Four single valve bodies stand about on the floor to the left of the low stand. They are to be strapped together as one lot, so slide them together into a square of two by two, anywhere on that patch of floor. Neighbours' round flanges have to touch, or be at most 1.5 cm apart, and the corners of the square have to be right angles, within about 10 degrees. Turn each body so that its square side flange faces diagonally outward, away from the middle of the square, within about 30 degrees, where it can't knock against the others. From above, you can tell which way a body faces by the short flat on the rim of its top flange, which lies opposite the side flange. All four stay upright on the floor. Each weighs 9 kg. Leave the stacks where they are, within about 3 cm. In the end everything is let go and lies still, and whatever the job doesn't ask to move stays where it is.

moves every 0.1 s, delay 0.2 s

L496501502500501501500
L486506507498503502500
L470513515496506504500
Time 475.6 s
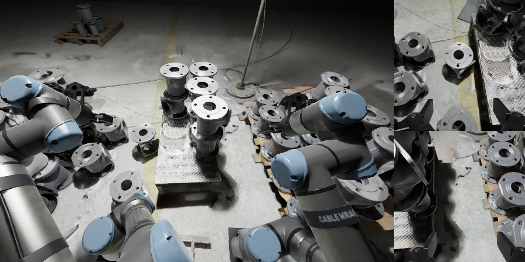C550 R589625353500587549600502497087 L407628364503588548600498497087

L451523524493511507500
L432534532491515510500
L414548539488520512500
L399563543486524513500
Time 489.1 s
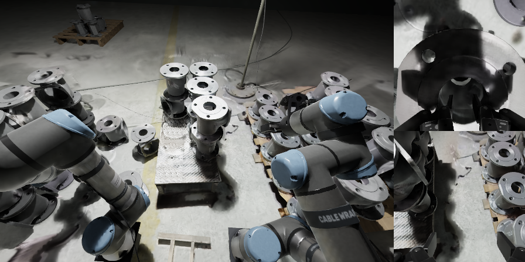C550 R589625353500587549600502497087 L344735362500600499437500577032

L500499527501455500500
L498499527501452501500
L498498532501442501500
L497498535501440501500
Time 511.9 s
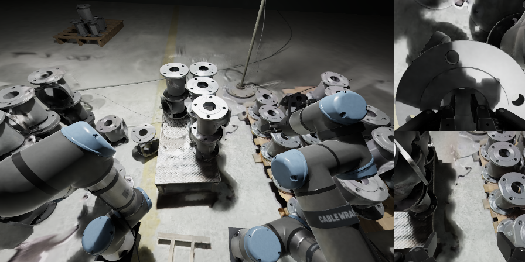C550 R589625353500587549600502497087 L377735348501600500473500596025

L500464501500535501492
L499464501500535501500
L499473501500527501500
L499482501500518500500
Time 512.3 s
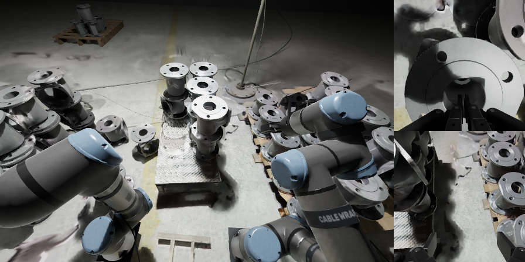C550 R589625353500587549600502497087 L378728348501600500501500600006

L499489501500510500500
L499494501500505500500
L498497501
L498498501
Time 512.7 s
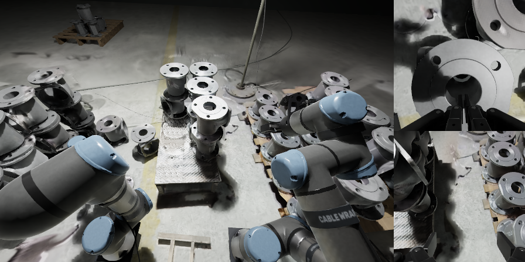C550 R589625353500587549600502497087 L379723348500600499519501598006

L499499501
hold
hold
hold
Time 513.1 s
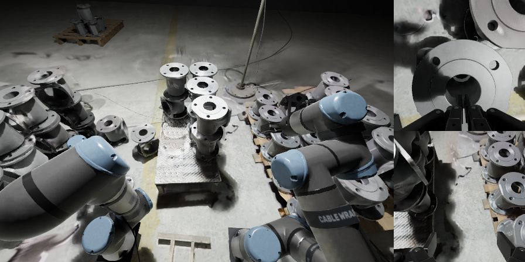C550 R589625353500587549600502497087 L378723348500600499520500598006

hold
L499500503500501500500
L498498511500506500500
L495495524500514500500
L494492540500524500500
L494489558500534500500
L496488575500543500500
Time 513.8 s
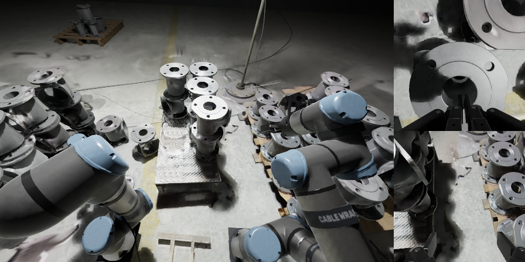C550 R589625353500587549600502497087 L378722351500600500525500597006

L501488590500550500500
L509489603500556500500
L518492613500561500500
L529496620500564500500
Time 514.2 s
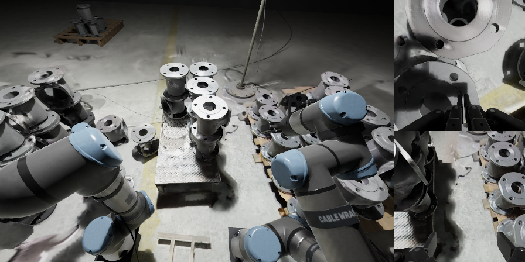C550 R589625353500587549600502497087 L377719367500600500555500584006

L540500622500565500500
L550504621499565500500
L543505591499549500500
L548508585499547500500
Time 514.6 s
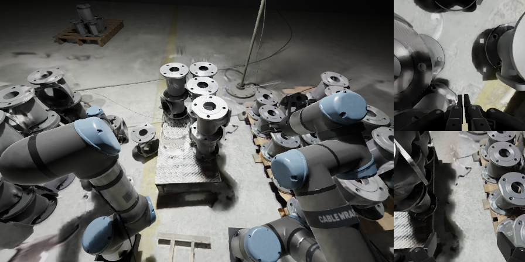C550 R589625353500587549600502497087 L383717395500600500589500545006

L552510579499545500500
L557512577500544500500
L558513571500542500500
L553512559500536499500
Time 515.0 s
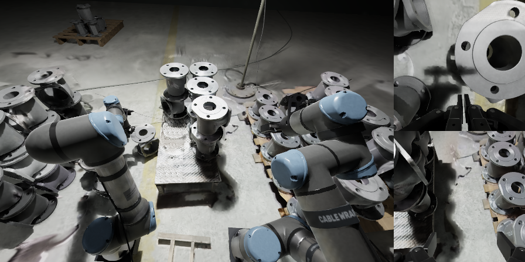C550 R589625353500587549600502497087 L395718417500600500600500504006

L541510543500527499500
L528507527499518499500
L517505515499510500500
L509504508499505500500
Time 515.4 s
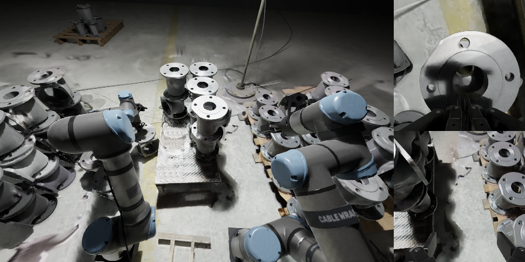C550 R589625353500587549600502497087 L407721432500600500597500474006

L505503503
L502502501
L501502500
hold
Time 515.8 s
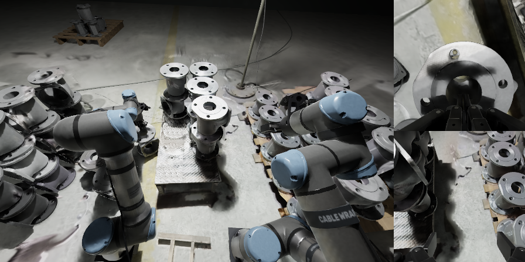C550 R589625353500587549600502497087 L410722435500600500595500468006

hold
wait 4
L500503499500506500500
L500507499500513500500
L501510498500518500500
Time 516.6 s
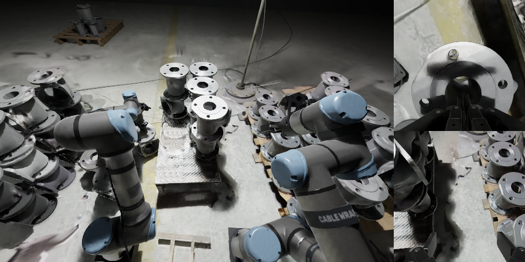C550 R589625353500587549600502497087 L411722435500600499595500467006

L501514498500522500500
L501515498500524500500
L501515499500524500500
L500511499500519500500
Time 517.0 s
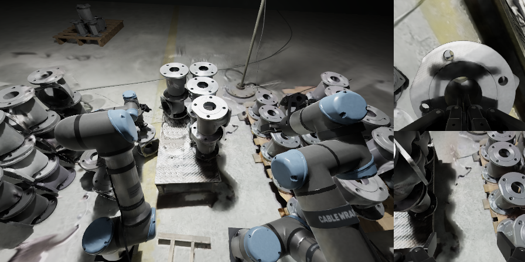C550 R589625353500587549600502497087 L411724435500600499589500455006

L500511499500518500500
L500510499500517500500
L500509499500516500500
L500509500500516500500
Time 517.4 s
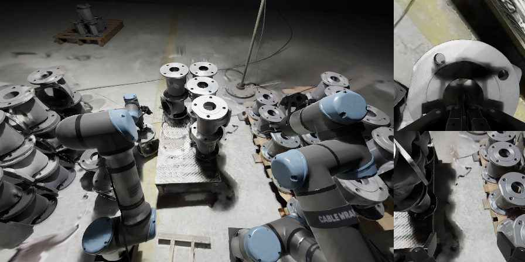C550 R589625353500587549600502497087 L411727434500600500580500440006

L500509500500515500500
L500509500500514500500
L500508500500513500500
L500507499500512500500
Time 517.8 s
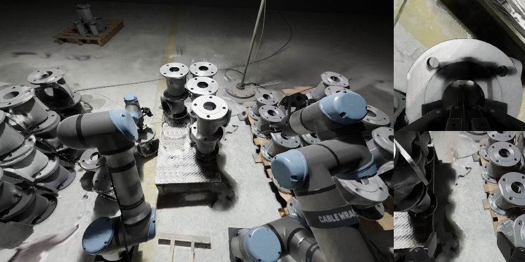C550 R589625353500587549600502497087 L411729434500600500572500430006

L500507499500511500500
L500506499500510500500
L500506499500509500500
L500505500500508500500
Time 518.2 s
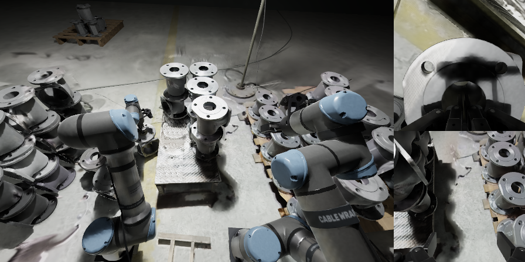C550 R589625353500587549600502497087 L411731434500600500564500423006

L500505500500508499500
L500504500500506499500
L500504500500506499500
L500504500500506500500
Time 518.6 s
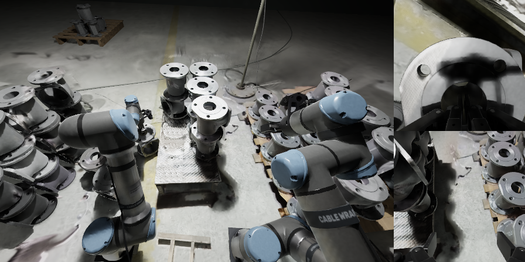C550 R589625353500587549600502497087 L411732434500600500558500419006

L500504500500506500500
L500505500500507500500
L500505499500507500500
L500505499500507500500
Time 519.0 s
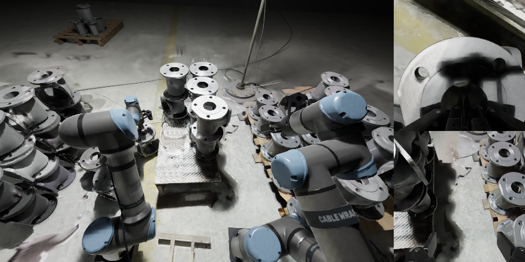C550 R589625353500587549600502497087 L411733434500600500554499416006

L500505499500507500500
L500504499500505500500
L500503500500504500500
hold
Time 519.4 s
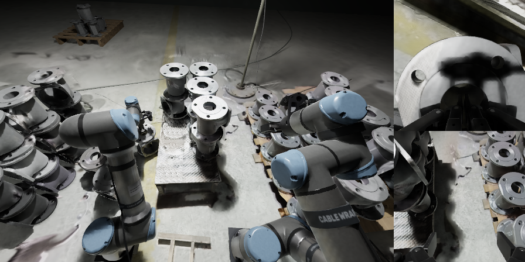C550 R589625353500587549600502497087 L411734434500600500549499413006

hold
hold
hold
hold
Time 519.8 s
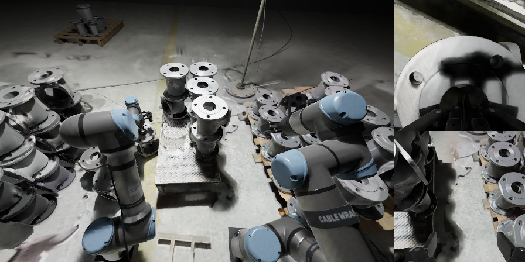C550 R589625353500587549600502497087 L411734434500600500547499412006

L500499499500496500514
L500498498500493500514
L500499496500489500518
L499499495500487500518
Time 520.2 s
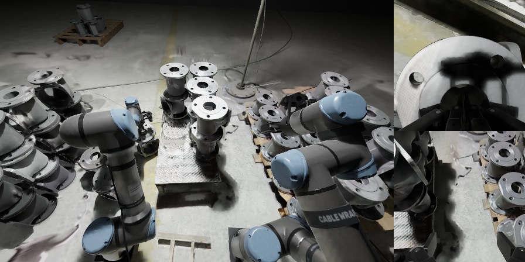C550 R589625353500587549600502497087 L411734434500600500547499412006

L497498492500486500508
L496497490501486500500
L496497488501486500500
L496496487501486500500
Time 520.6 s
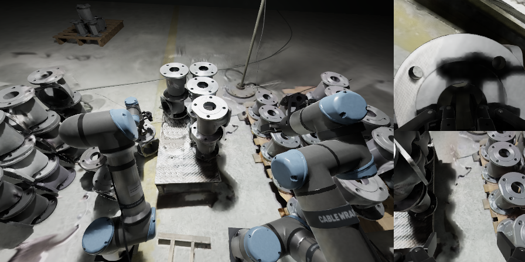C550 R589625353500587549600502497087 L411735433500600499555499417024

L497496486500485500500
L497498484499485500500
L496499483499485500500
L496500483499486500500
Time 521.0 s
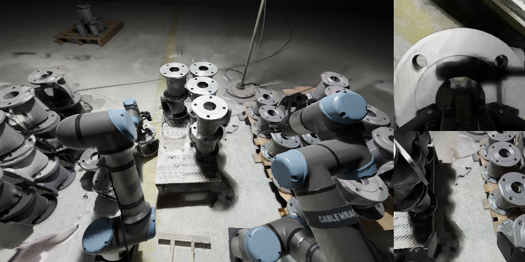C550 R589625353500587549600502497087 L410734431500600501565500424024

L496500482499486500500
L496500482499486500500
L496500482499485500500
L496500482499485500500
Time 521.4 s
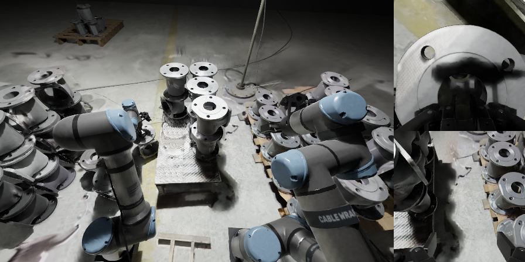C550 R589625353500587549600502497087 L409734427500600501573500432024

L496500482499485500500
L496501482499485500500
L496500482499485500500
L497500482499486500500
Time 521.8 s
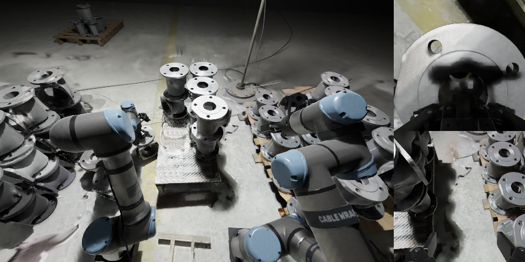C550 R589625353500587549600502497087 L408734424500600500581500441024

L497500482499486500500
L497500482499486500500
L497500482499485500500
L497499482499485500500
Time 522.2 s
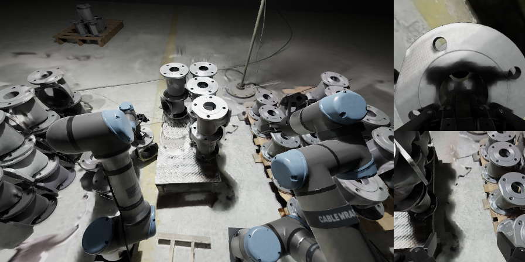C550 R589625353500587549600502497087 L407734420500600500587500451024

L498499482499485500500
L498500482499485500500
L499500482499486500500
L499501482499486500500
